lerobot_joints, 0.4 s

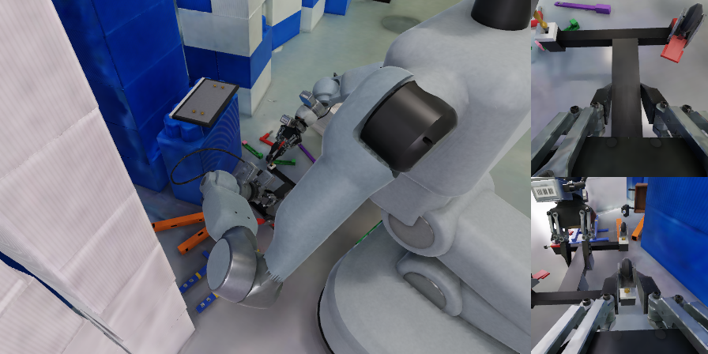R joints -23 58 -37 57 28 12 -55, 467 -10 167, 0 86 -52, 100 -1 -1, 22. L joints 49 -53 11 -76 1 -1 57, 365 67 104, 0 -71 -71, -100 0 0, 34. Camera -143 566 1000, 50 -44 -75, -66 -75 0
{"right_j1.pos": -23.5, "right_j2.pos": 58.4, "right_j3.pos": -37.3, "right_j4.pos": 57.3, "right_j5.pos": 28.1, "right_j6.pos": 12.3, "right_j7.pos": -54.9, "right_grip.pos": 21, "left_j1.pos": 49.3, "left_j2.pos": -53.4, "left_j3.pos": 10.7, "left_j4.pos": -76.4, "left_j5.pos": 1.3, "left_j6.pos": -0.8, "left_j7.pos": 57.1, "left_grip.pos": 34}

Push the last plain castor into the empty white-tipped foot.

{"right_j1.pos": -23.0, "right_j2.pos": 58.9, "right_j3.pos": -37.7, "right_j4.pos": 57.3, "right_j5.pos": 27.4, "right_j6.pos": 10.9, "right_j7.pos": -54.5, "right_grip.pos": 0, "left_j1.pos": 49.3, "left_j2.pos": -53.4, "left_j3.pos": 10.7, "left_j4.pos": -76.4, "left_j5.pos": 1.3, "left_j6.pos": -0.8, "left_j7.pos": 57.1, "left_grip.pos": 0}
